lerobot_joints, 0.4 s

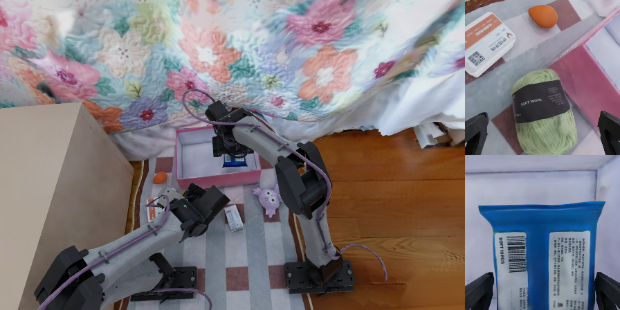R joints 34 121 101 -57 10 30, 399 6 109, 28 -1 -96, 4 -100 3, 80. L joints -47 65 34 -46 -40 -103, 209 163 117, 58 32 -75, 75 -56 34, 90. Camera -80 8 890, 51 0 -86, -4 -100 -2
{"right_j1.pos": 34.0, "right_j2.pos": 121.3, "right_j3.pos": 101.0, "right_j4.pos": -56.6, "right_j5.pos": 9.9, "right_j6.pos": 30.4, "right_grip.pos": 90, "left_j1.pos": -47.4, "left_j2.pos": 64.9, "left_j3.pos": 33.6, "left_j4.pos": -46.4, "left_j5.pos": -39.8, "left_j6.pos": -102.6, "left_grip.pos": 100}

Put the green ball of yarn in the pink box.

{"right_j1.pos": 34.2, "right_j2.pos": 123.3, "right_j3.pos": 92.9, "right_j4.pos": -42.6, "right_j5.pos": 11.2, "right_j6.pos": 31.0, "right_grip.pos": 45, "left_j1.pos": -45.3, "left_j2.pos": 75.1, "left_j3.pos": 28.2, "left_j4.pos": -30.9, "left_j5.pos": -39.9, "left_j6.pos": -102.2, "left_grip.pos": 100}
